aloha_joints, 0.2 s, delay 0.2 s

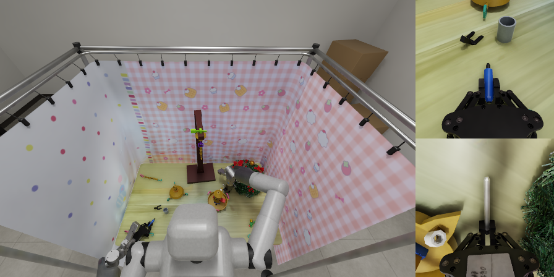R joints 101 30 -131 -81 128 55 -19, 451 -192 11, 1 -2 -100, 52 -85 2, 6. L joints 59 17 -35 -111 -22 -9 -52, 218 335 15, 79 -45 -41, -49 -87 1, 12. Camera -113 -31 1173, 69 0 -72, 0 -100 1
[1.035, 0.304, -0.612, -1.940, -0.381, -0.154, -0.916, 0.17, 1.759, 0.515, -2.293, -1.421, 2.237, 0.959, -0.334, 0.09]

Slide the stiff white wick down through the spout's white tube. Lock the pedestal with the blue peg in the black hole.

[1.097, 0.300, -0.688, -2.047, -0.436, -0.086, -0.929, 0.02, 1.840, 0.537, -2.288, -1.463, 2.293, 1.011, -0.363, 0.00]
